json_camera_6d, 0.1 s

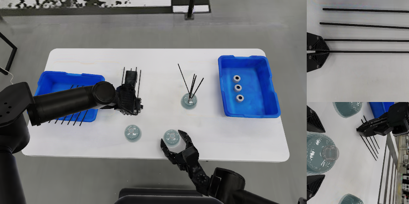R 76 150 841, -40 -58 71, 89 -43 15, 80. L -84 41 900, 5 22 97, 100 5 -6, 3. Camera 856, -3 -39 -92
{"right": {"position": [0.076, 0.150, 0.841], "rotation": [-0.221, -0.693, -0.686, 0.888, -0.433, 0.152], "gripper": 0.080}, "left": {"position": [-0.084, 0.041, 0.900], "rotation": [0.063, -0.973, 0.220, 0.997, 0.050, -0.061], "gripper": 0.003}}

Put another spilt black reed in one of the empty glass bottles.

{"right": {"position": [0.075, 0.152, 0.842], "rotation": [-0.222, -0.698, -0.681, 0.889, -0.432, 0.154], "gripper": 0.059}, "left": {"position": [-0.086, 0.034, 0.883], "rotation": [0.082, -0.973, 0.216, 0.995, 0.069, -0.067], "gripper": 0.000}}
